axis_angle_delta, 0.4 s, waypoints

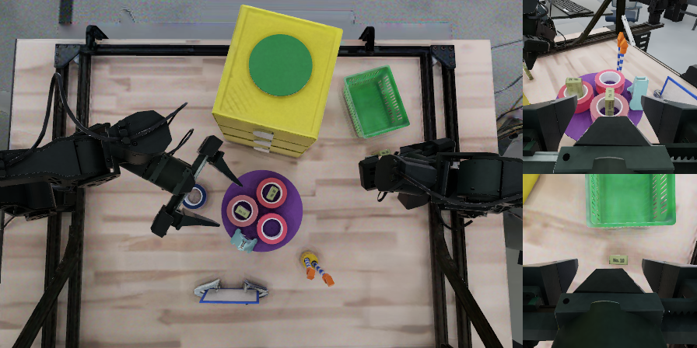R 94 -284 75, 39 12 -91, 26 -96 -1, 78. L -10 61 179, -48 -80 -36, -86 51 1, 78. Camera 1 3 699, 8 -2 -100, 0 -100 2

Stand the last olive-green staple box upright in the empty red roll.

right position: -0.1 -1.3 -0.5; rotation: -0.37 0.64 -0.67 3.3; gripper: 7.9
left position: 0.0 0.0 0.0; gripper: 7.9
